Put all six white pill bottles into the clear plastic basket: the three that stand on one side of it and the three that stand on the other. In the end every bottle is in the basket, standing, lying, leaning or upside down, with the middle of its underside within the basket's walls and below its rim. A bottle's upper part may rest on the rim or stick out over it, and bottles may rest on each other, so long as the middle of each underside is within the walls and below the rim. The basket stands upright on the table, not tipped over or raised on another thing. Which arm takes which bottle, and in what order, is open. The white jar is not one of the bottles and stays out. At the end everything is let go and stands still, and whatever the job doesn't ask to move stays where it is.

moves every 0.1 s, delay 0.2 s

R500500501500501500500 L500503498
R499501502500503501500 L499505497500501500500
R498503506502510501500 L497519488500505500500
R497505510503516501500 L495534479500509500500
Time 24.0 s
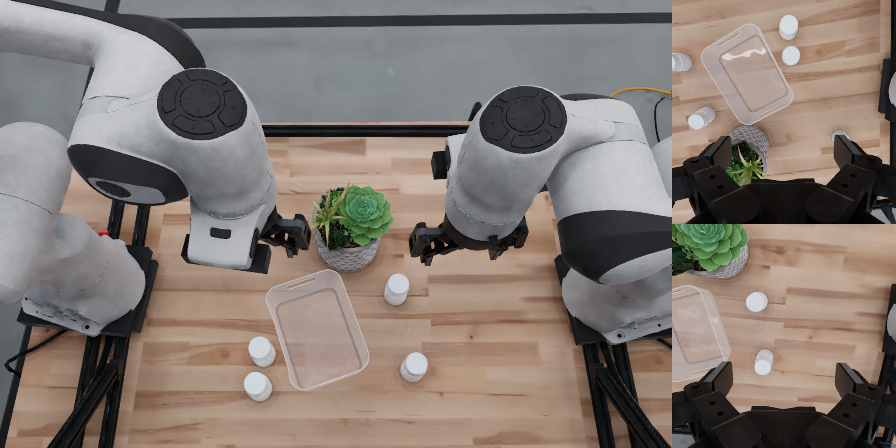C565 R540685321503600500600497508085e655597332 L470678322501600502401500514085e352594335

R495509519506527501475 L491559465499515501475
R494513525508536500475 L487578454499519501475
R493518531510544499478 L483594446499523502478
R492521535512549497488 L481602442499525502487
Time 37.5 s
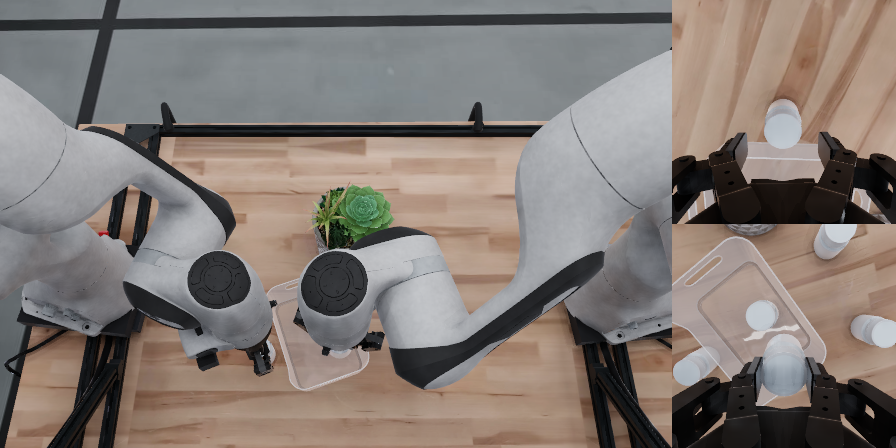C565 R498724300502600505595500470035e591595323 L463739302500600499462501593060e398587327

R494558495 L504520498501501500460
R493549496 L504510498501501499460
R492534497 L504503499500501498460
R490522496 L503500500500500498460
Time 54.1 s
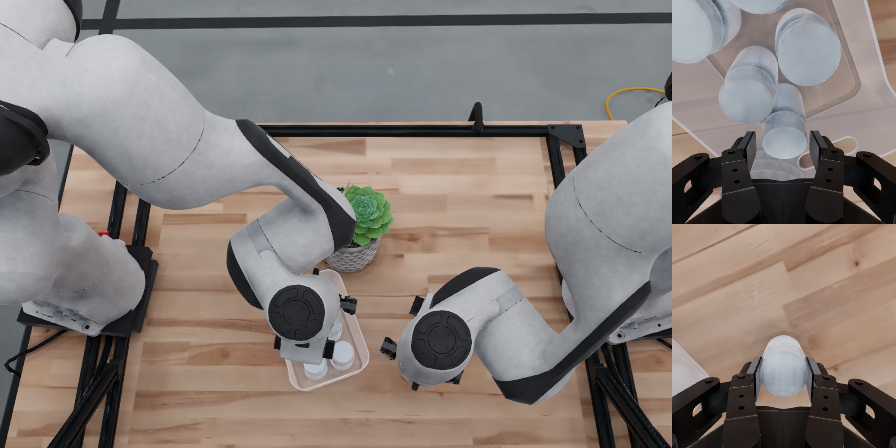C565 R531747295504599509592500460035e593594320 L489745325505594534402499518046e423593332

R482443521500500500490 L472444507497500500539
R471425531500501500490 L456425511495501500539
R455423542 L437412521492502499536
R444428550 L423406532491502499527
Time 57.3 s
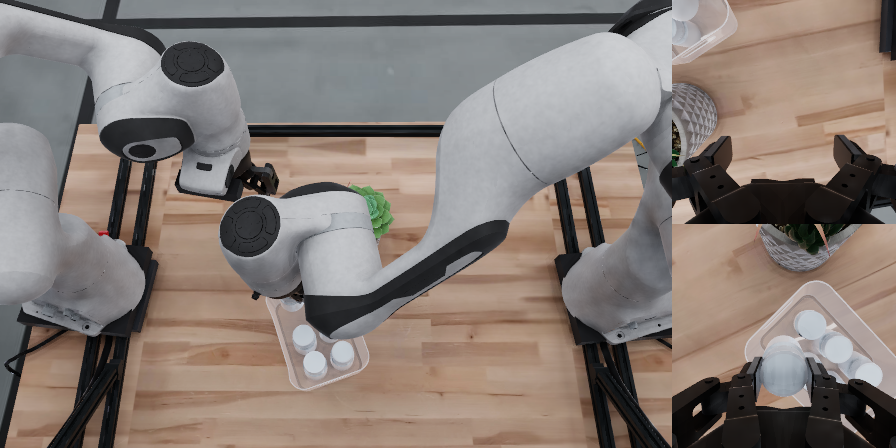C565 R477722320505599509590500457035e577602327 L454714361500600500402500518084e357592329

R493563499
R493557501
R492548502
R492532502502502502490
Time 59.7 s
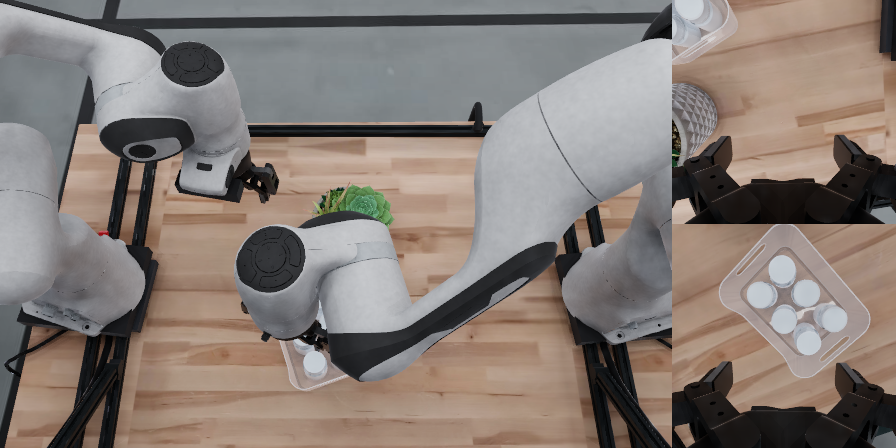C565 R480713300499600501591502458085e585597323 L455714361500600500402500518084e357592329

R509503500498503499500
R507502500498502499500
R506501500
R505500500
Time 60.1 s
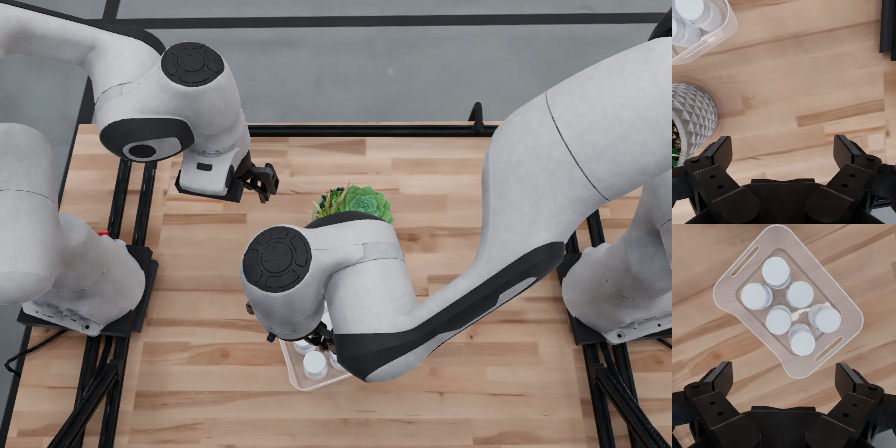C565 R482713300500600501590501457085e586597323 L455714361500600500402500518084e357592329

R504499501
R503498501
R501498501
hold
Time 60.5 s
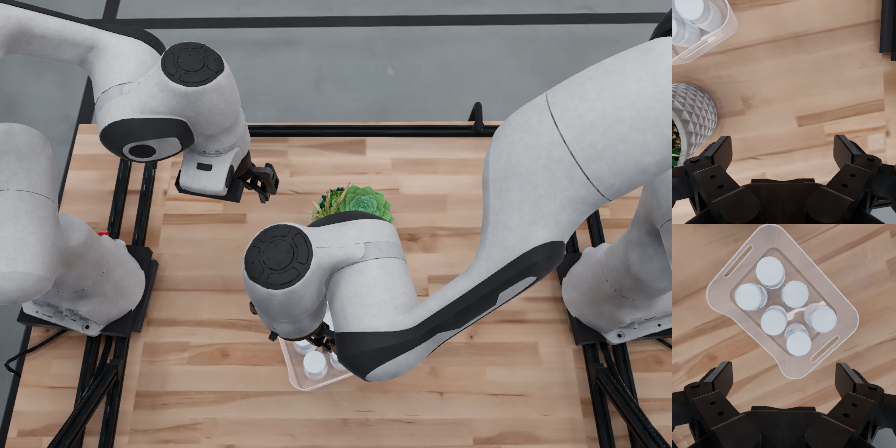C565 R483714300501600500590499456085e586597324 L455714361500600500402500518084e357592329

hold
hold
hold
hold
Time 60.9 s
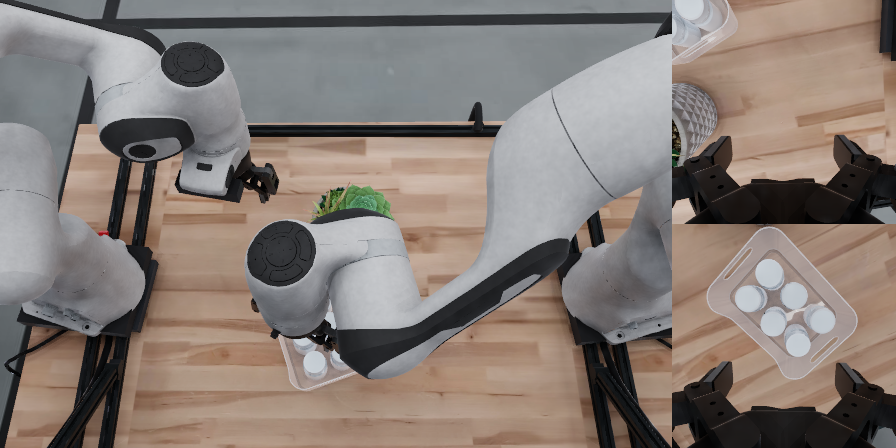C565 R484713300500600500590500456085e587596324 L455714361500600500402500518084e357592329

hold
hold
hold
hold
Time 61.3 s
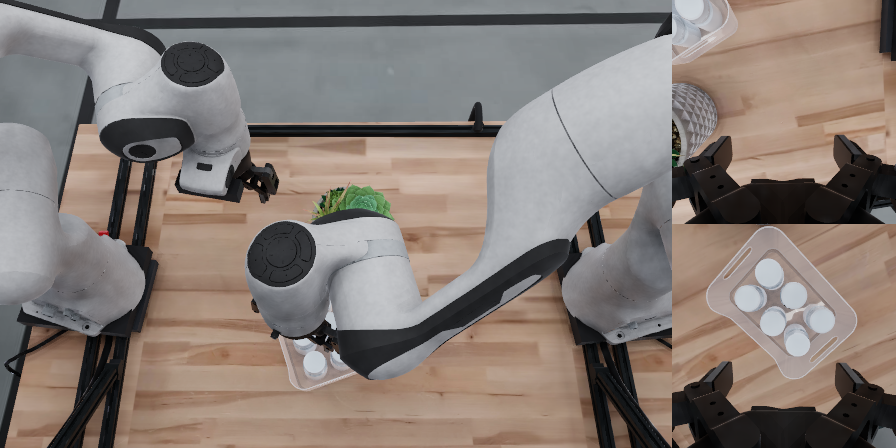C565 R484713300500600500590500456085e587596324 L455714361500600500402500518084e357592329

hold
hold
hold
hold
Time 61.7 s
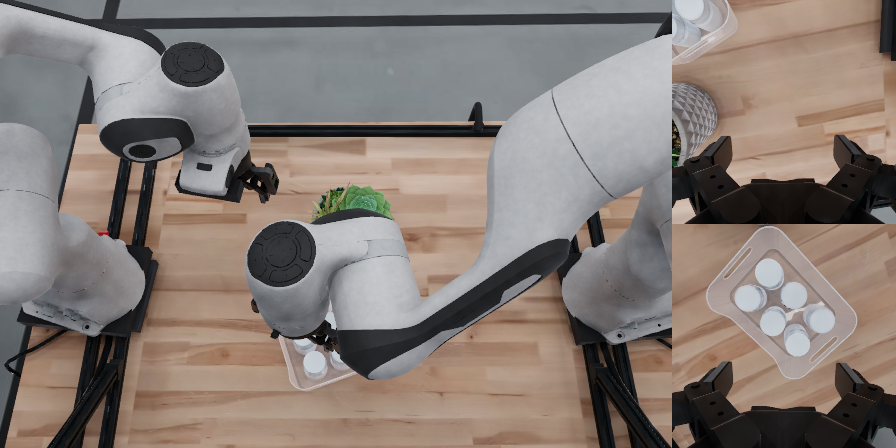C565 R484713300500600500590500456085e587596324 L455714361500600500402500518084e357592329

hold
hold
hold
hold
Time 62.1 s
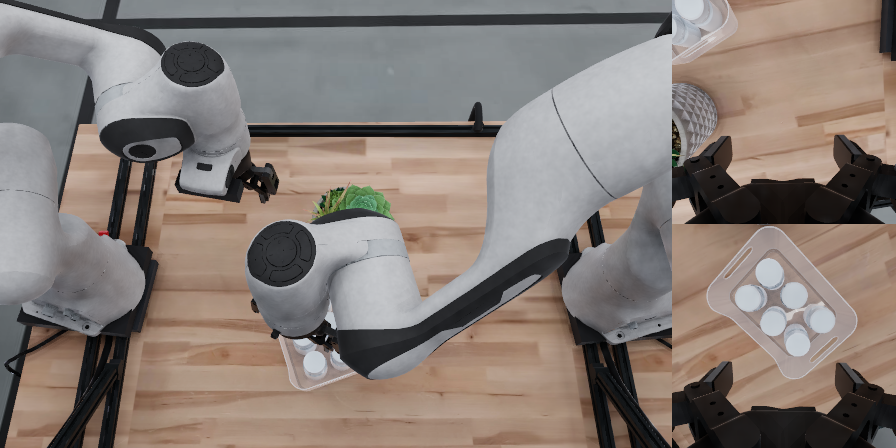C565 R484713300500600500590500456085e587596324 L455714361500600500402500518084e357592329

done
